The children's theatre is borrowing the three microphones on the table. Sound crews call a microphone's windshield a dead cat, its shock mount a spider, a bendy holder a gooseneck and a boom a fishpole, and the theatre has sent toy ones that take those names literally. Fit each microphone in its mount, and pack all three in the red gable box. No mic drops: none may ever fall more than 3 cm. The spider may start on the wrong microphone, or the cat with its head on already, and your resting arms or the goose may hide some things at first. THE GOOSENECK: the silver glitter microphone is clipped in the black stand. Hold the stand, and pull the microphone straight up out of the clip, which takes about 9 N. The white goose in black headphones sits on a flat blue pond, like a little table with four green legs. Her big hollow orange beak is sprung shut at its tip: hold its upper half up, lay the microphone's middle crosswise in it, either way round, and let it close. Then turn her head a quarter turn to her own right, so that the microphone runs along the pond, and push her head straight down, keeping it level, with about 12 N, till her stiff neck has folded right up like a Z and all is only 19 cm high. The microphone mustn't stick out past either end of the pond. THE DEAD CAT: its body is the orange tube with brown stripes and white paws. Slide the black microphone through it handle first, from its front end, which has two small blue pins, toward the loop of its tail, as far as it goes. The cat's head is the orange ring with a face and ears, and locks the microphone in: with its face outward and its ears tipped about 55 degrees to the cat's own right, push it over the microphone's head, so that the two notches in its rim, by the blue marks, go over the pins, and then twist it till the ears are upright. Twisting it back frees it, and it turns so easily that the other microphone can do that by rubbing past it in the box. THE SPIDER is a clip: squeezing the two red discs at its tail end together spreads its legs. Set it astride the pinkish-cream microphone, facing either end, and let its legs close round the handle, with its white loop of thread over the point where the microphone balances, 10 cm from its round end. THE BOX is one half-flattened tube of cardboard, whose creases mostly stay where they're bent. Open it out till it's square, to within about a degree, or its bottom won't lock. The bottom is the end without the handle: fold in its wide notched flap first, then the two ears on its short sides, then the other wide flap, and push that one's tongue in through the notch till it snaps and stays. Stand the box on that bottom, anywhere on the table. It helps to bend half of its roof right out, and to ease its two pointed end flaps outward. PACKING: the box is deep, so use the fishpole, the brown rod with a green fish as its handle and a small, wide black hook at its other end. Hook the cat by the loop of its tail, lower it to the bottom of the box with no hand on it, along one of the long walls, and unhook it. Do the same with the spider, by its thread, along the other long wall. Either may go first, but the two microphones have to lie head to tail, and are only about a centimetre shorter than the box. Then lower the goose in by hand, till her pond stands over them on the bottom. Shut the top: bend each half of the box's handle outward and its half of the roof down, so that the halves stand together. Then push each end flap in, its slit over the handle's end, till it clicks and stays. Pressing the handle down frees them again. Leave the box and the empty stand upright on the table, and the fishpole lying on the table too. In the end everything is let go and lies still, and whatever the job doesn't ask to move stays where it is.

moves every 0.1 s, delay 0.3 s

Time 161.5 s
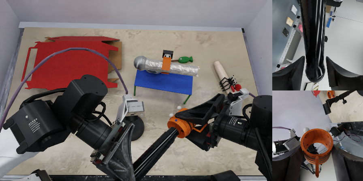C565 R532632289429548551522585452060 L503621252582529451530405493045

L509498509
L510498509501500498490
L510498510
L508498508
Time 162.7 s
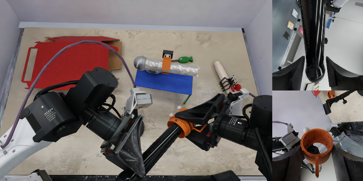C565 R532632289429548551522585452060 L508623258582529451529405493045

L506501504
L503501502
L502500501
L502500501
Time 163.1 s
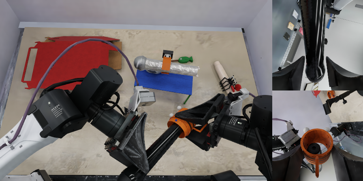C565 R532632289429548551522585452060 L510624259582529451530405493045

L502500501
L502500501
L502500501
hold
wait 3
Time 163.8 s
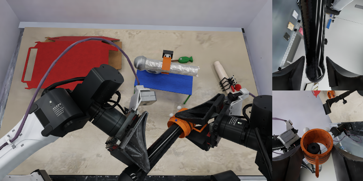C565 R532632289429548551522585452060 L511623260582529451530405493045

hold
L508500510502500498490
L517500520503500496490
L523502527503500496490
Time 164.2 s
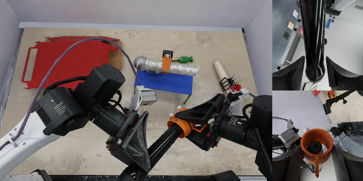C565 R532632289429548551522585452060 L511624260581530450532405495045

L525505529502500497490
L524505528502500497490
L522502526502500496490
L514500518502501496490
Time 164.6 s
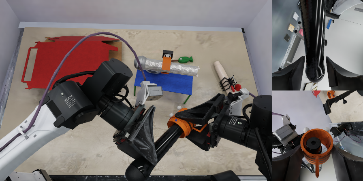C565 R532632289429548551522585452060 L516625264581530451532405494045

L512500517501500497490
L510500515
L508499513
L507500512499501498490
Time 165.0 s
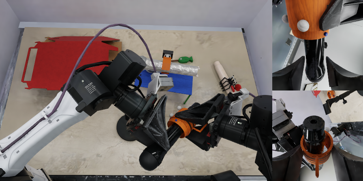C565 R532632289429548551522585452060 L523627271581531451532405493045

L506500511
L506499510498501499490
L504500509
L503499507
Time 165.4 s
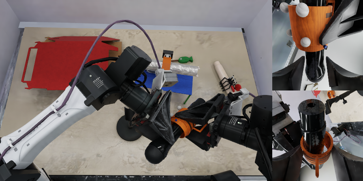C565 R532632289429547551522585452060 L526628275582531451532405493045

L503500506
L504500505499500500490
L505500505
L504500504
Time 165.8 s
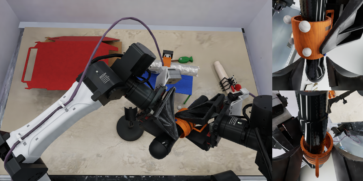C565 R532632289429547551522585452060 L528629277581531451532405494045

L502500502
hold
hold
hold
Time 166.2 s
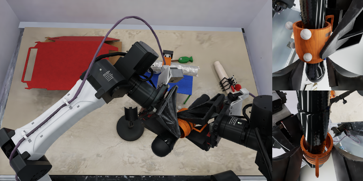C565 R532632289429548551522585452060 L530629279581531451532406494045

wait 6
L500499501500500499526
L500499500500500499526
L500499500500500499524
hold
L498502500
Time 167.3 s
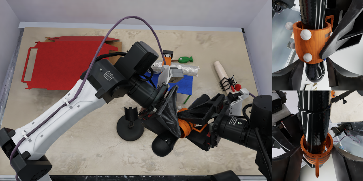C565 R532632289429548551522585452060 L530629279581531451532405494057

L498502500
L498502499
L498502499
L498502500
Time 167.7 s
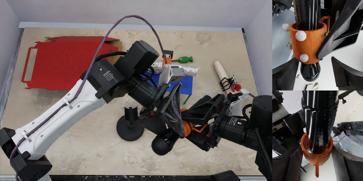C565 R532633289429548551522585452060 L530628279582529451530405493070

L488501509501495503500
L478500519502491503500
L470497526503487503516
L464494527505486503516
L459496520510487507512
L456502515513487512500
L462508510512490513500
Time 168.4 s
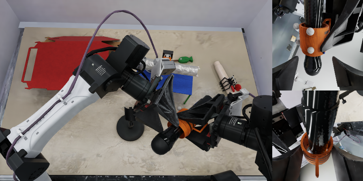C565 R532633289429548551522585452060 L526628285585530457531405496079

L462517509511490516500
L461525507510491518500
L459531507509491520500
L455535508509490522500
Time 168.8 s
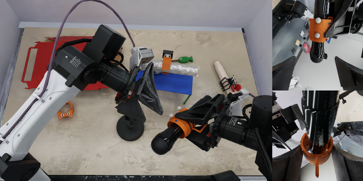C565 R532633289429548551522585452060 L516627292588537469537407494086

L452538508509490523500
L456536508509491522500
L455535508509491522500
L454535509510491522500
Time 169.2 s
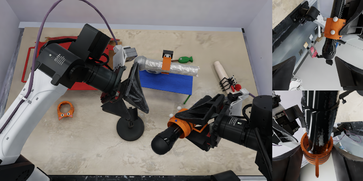C565 R532633289429548551522585452060 L506633295584550480550414491086

L455534508509492521500
L454535512511491521500
L455535515512491521500
L458533516512491520500
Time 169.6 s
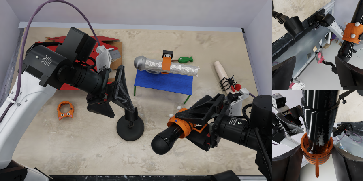C565 R532632289429548551522585452060 L496642299577564492563423491086

L457533517513491520500
L456534517513491520500
L456534516512491520500
L455534517511491521500
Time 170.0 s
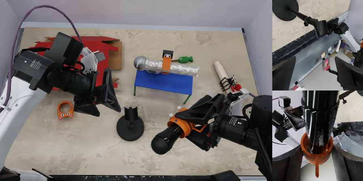C565 R532632289429548551522585452060 L485650302567574503574433492086

L454534518511491521500
L455534517511491521500
L453534516511491522500
L453533516511491522500
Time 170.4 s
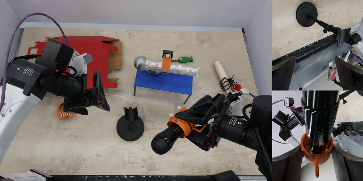C565 R532632289429548551522585452060 L475659306555582515583445495086

L453532517511491522500
L452533517511490522500
L452534517511490522500
L452532517511490522500
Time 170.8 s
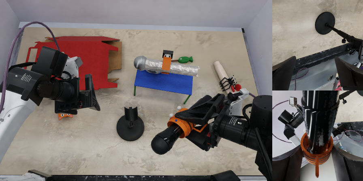C565 R532632289429548551522585452060 L465668310541588525591458499086

L451532518511490522500
L451531519511490522500
L453530518510491522500
L461522515509493519500
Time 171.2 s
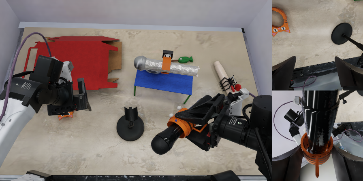C565 R532632289429548551522585452060 L455678313526590534595470505086

L466518513508494517500
L470515511507494515500
L471515509506494514500
L473513507505495513500
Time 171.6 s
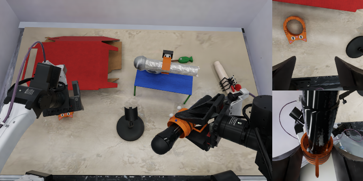C565 R532632289429548551522585452060 L445688317512590541598482511086

L475511506504496512500
L477509504503496512500
L478508503503496511500
L479509502502496511500
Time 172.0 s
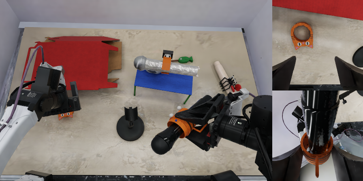C565 R532632289429548551522585452060 L442692319505589545598487514086

L479510501501496511500
L479509501501496511500
L481507500501497510500
L482506499500497509500
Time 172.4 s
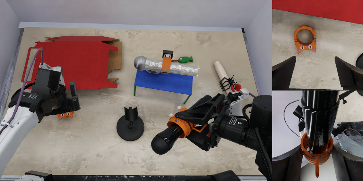C565 R532632289429548551522585452060 L440694321502588547598489516086

L483504498499497509500
L483503498499498509500
L484504498499498509500
L484503498499498509500
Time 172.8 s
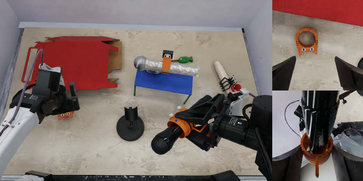C565 R532632289429548551522585452060 L439695321500587549598491516086

L484503498499498509500
L484504497499498508500
L484504497499498508500
L484504497499498508500
L485504497499498508500
L486504497499498508500
L487503497499498508500
L488502497499498507500
L489502497499498507500
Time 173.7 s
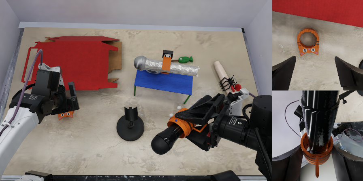C565 R532632289429548551522585452060 L438695322499587549598492517086

L489503497499498506500
L489502497499498506500
L490503497499498506500
L490502497499498506500
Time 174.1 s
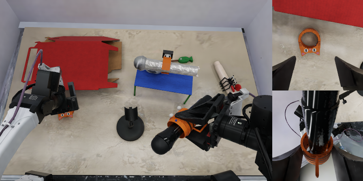C565 R532632289429548551522585452060 L437696322498587549598493517086

L490502497499498506500
L490502497499498506500
L490502497499498506500
L490503497499499506500
L491503497499499505500
L493502497498499504500
L495501498499500503500
L496501498
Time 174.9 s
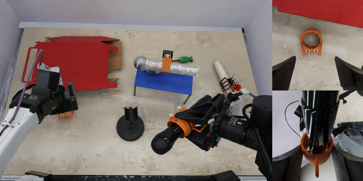C565 R532632289429548551522585452060 L436696321495587549598495518086

L496501498
L496501498
L494515502
L493528505498500501500
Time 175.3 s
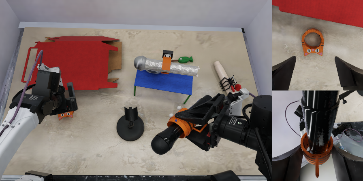C565 R532632289429548551522585452060 L435696321494587549598496518086

L492533507
L493534510
L496527512
L499517512
L500515510
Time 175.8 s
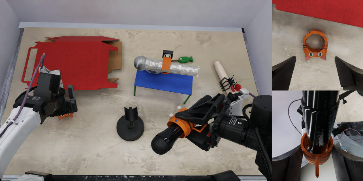C565 R532632289429548551522585452060 L433703321493588546598498519086

L500514509
L500514506
L499515504
L500513504
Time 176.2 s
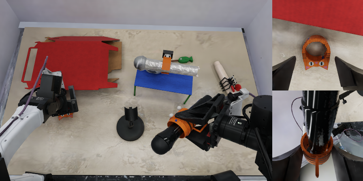C565 R532632289429548551522585452060 L433708324492588548598498519086

L500512504
L501512503
L501510502
L501507501
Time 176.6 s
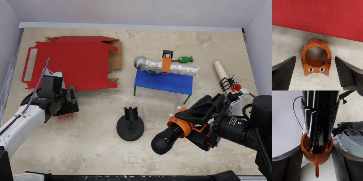C565 R532632289429548551522585452060 L432712325492587548598498519086

L501505500
L501505500
L501502500499500500460
L502499500499499500460
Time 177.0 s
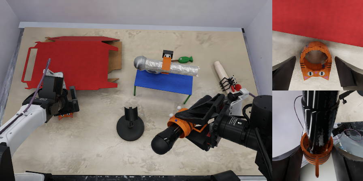C565 R532632289429548551522585452060 L432713326492587549598498519086

L502499500499500500470
L501499500499500500484
L501499500499500500484
L501500500499500500484
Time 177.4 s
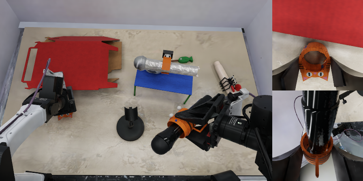C565 R532632289429548551522585452060 L432713326492587549598498519062

hold
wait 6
L501499501
L501499502
L501499502
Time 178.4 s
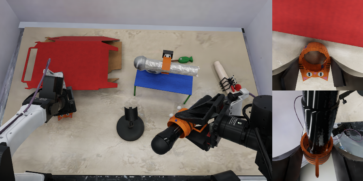C565 R532632289429548551522585452060 L432713326492587548598498519062

L501499502
L501499501
L501499502
hold
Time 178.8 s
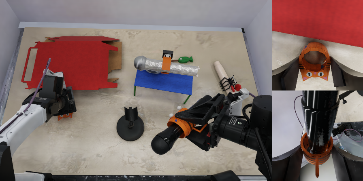C565 R532632289429548551522585452060 L432713326492587548598499519062

L500499502
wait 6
R503499500504506502490 L500484501
R507498500508511504490 L501469501
R508499501508512505490 L501466501
R506494507511514506490 L501460493501498496490
R502490516512515506490 L501459481499496492490
R499493522510516505490 L502461476498496490490
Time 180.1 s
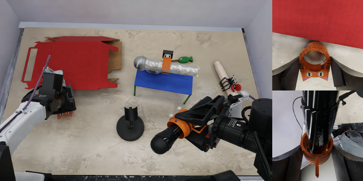C565 R533634288430546555520586453060 L432710327492588547598499519062

R498492526511518506490 L506457476497495486490
R500487529513520507490 L508457475496494484490
R500486531513521508490 L511459475494494482490
R498486535514522507490 L514458476493494480490
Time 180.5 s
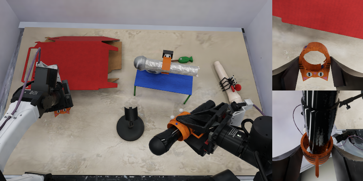C565 R532634288433538564512591459060 L433698325495587548598494521062

R496486539514524507490 L516457476493495479490
R497487537514522507490 L516462478493495480490
R496486542515524507490 L518461480492495478490
R495484545517526508490 L521459481491494476490
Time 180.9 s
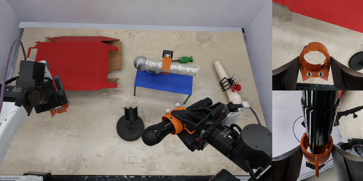C565 R529634293440530574505594466060 L435685322504589546594481528062

R497482537516522507490 L518467484492495480490
R495480537516521508490 L520468487491495479490
R496477539517522509490 L522470487490495478490
R496477534517520508490 L519471489491495479490
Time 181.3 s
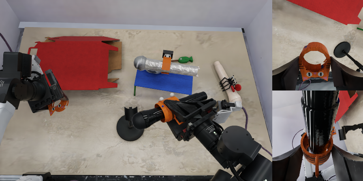C565 R524636302451521585499597476060 L439672319517588543588466534062

R491479535517520508490 L520466492493495478490
R489480537517520508490 L522463492492495477490
R493478532516518509490 L521467494493496479490
R493472533517518510490 L521468496493496479490
